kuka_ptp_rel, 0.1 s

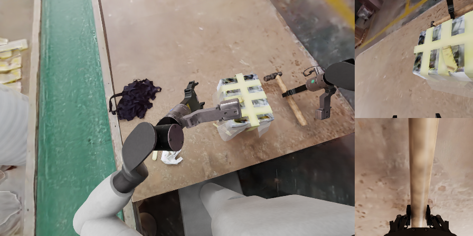R joints 86 67 -108 -82 -72 -53 15, 459 -417 94, 23 1 -97, -8 100 -1, 24. L joints -30 48 29 -133 7 50 -49, 429 69 311, 64 -53 -56, -74 -21 -64, 69. Camera 186 164 778, 34 -1 -94, -17 -98 -5

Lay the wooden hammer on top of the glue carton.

R: PTP_REL {A1 2.02, A2 0.96, A3 0.86, A4 -2.43, A5 3.87, A6 -1.97, A7 4.32}
R: GRIP(0.0)
L: GRIP(70.6)
